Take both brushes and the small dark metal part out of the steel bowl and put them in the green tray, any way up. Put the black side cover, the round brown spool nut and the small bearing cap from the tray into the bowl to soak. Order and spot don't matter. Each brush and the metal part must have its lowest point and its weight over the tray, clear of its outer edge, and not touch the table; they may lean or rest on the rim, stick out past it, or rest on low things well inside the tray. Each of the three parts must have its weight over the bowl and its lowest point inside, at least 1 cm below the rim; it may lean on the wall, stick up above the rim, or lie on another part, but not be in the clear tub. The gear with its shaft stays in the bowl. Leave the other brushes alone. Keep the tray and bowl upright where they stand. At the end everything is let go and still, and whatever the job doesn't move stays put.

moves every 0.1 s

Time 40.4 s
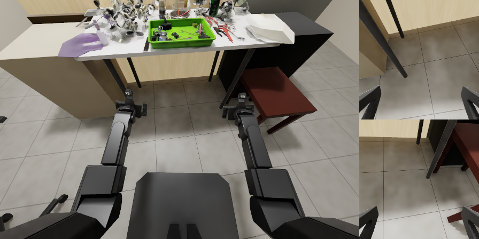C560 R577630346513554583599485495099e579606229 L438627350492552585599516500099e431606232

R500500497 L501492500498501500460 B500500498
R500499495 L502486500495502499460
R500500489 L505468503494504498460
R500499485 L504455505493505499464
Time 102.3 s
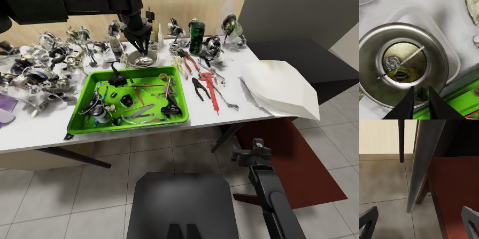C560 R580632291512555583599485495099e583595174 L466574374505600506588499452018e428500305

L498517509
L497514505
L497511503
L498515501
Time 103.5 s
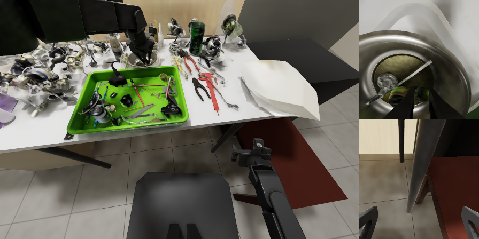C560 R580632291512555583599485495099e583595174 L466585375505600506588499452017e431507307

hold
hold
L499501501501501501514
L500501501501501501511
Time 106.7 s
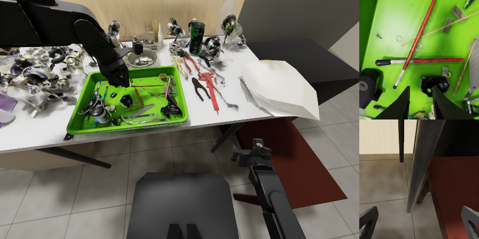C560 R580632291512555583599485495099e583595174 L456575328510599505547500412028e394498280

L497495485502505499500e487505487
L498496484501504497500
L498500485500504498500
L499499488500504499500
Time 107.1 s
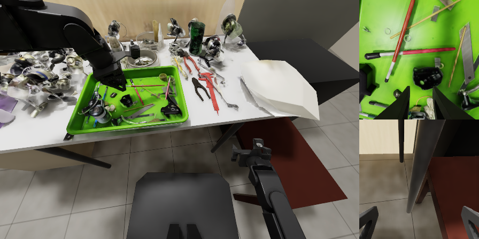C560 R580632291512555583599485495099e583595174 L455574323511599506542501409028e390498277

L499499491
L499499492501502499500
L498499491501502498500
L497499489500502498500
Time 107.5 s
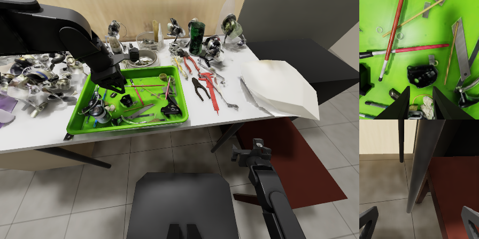C560 R580632291512555583599485495099e583595174 L454574320512599506538501408028e389499275

L497499492
L499499495
L499498497
L499498498
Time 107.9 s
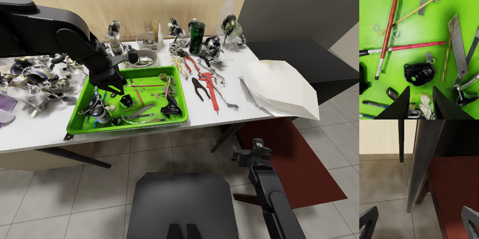C560 R580632291512555583599485495099e583595174 L454574319513599506538501407028e388499274

L499498498
L499498498
L499499499
hold
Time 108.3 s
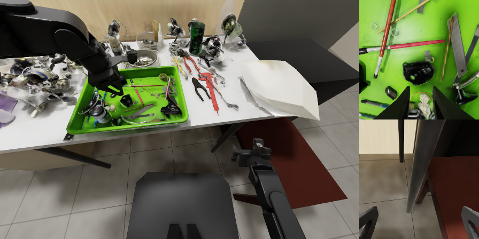C560 R580632291512555583599485495099e583595174 L454574319513599506538500407028e388499274

hold
hold
L500505500500501500540
L499512501500501500540
L499519501499500500528
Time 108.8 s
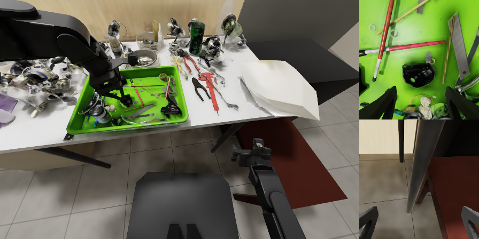C560 R580632291512555583599485495099e583595174 L454577319514599507536501407064e388500274

L498520501499499500508
L498518501
L497515502
L497513502
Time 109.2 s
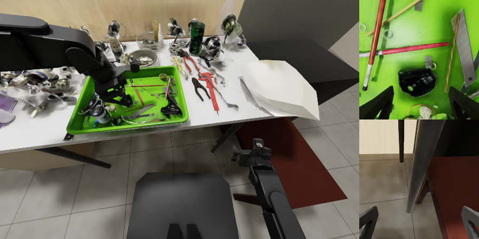C560 R580632291512555583599485495099e583595174 L454582319515599507537501407068e388503275

L497512502e500510503
L498512501e500510504
L500509502
L500505505
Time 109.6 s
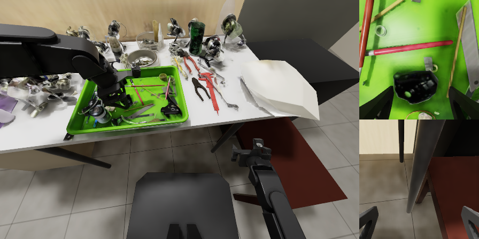C560 R580632291512555583599485495099e583595174 L453586318514599506537500407068e388506276

L499507504
L499506503
L499504503
L500502503
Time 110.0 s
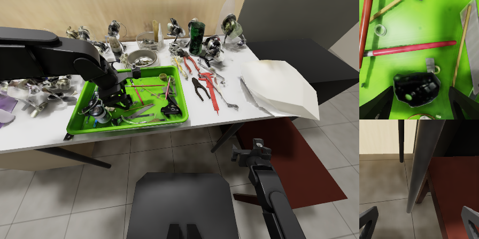C560 R580632291512555583599485495099e583595174 L453587318514599506537500407068e388506276

L500502502
L501501502
hold
hold
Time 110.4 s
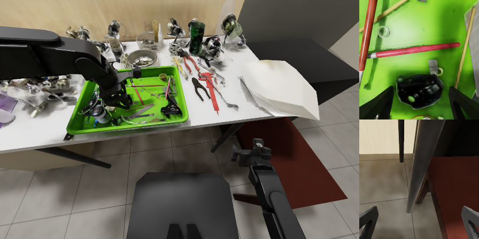C560 R580632291512555583599485495099e583595174 L453587319514599506537500407068e388507277

hold
hold
L500500500500500500495
L500500499500500500495
L500500500500500500490
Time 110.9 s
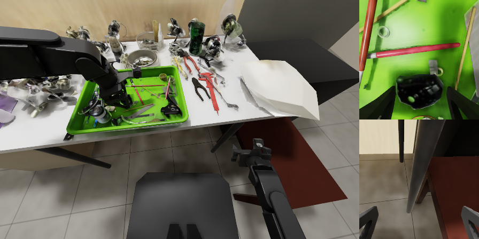C560 R580632291512555583599485495099e583595174 L453588319514599506537500407061e388507277

L500500500500500500490
L500500500500500500490
L500500500500500500490
L500500500500500500490
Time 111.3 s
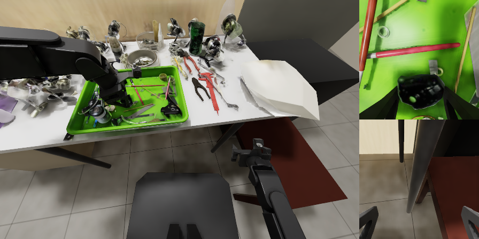C560 R580632291512555583599485495099e583595174 L453588319514599506537500407054e388507277

L500500500500500500495
L500500500500500500495
L500500500500500500495
L500500500500500500505
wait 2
L500494500
L501489500
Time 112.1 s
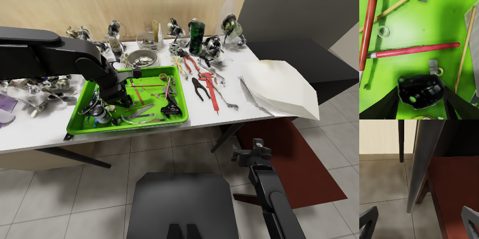C560 R580632291512555583599485495099e583595174 L453587319513599506538500407054e388506276

L503473502
L505459504
L508449523504498499500
L510451533503495499500
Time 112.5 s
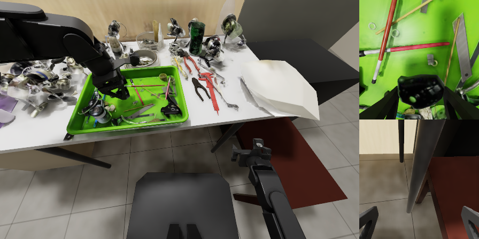C560 R580632291512555583599485495099e583595174 L455576321512599503540498408054e389502276

L510468541503492499500
L507479545504491499500
L504487541502490500500
L503489529501493500500
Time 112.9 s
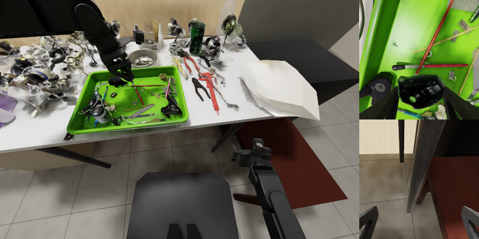C560 R580632291512555583599485495099e583595174 L458570336511599506550500413054e396499283

L504491528501494499500
L504493534501492499500
L506493541501491499500
L504496528501494499500
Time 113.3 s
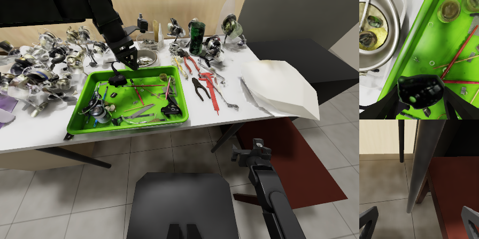C560 R580632291512555583599485495099e583595174 L460568348511599508557501418054e403498290

L502497527500493499500
L503497532500491499500
L506497541501490499500
L505496527500494499500
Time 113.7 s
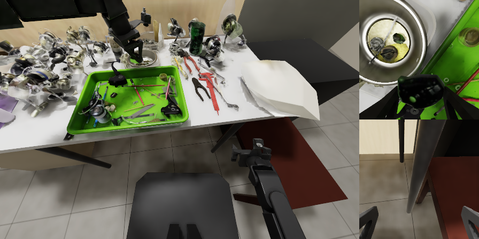C560 R580632291512555583599485495099e583595174 L462569360510599510565501424054e411499296

L502497527500493499500
L503498533500492499500e526499515
L505499540500490499500e534502519
L503498528501493501500
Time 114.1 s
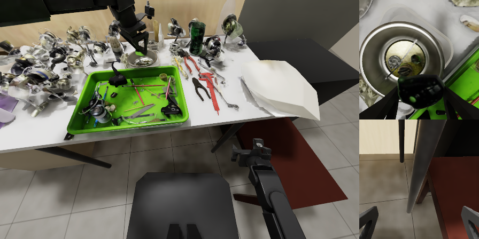C560 R580632291512555583599485495099e583595174 L465568372510599511571500430054e421500302

L498508523500493500500
L497516522500493500500
L498519524500492500500
L502510514500496500500
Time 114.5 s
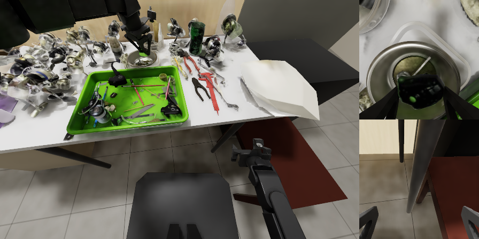C560 R580632291512555583599485495099e583595174 L465574379509599511577501436054e428505306

L499508508
L497508504
L496513501
L499513500
